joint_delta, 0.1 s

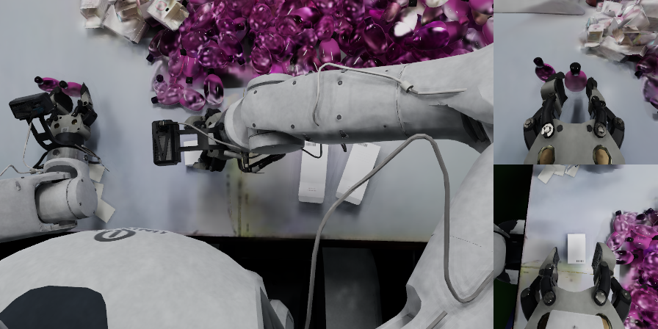R joints -1 -60 -33 -106 -26 -8 14, 272 64 87, -7 71 -70, 100 10 0, 66. L joints 43 -34 19 -96 -26 38 66, 398 351 45, 94 17 -30, 18 -98 0, 38. Camera 154 -194 854, 11 21 -97, 2 -98 -21

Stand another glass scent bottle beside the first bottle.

R464470493548482505479499 L508489501520504487507496
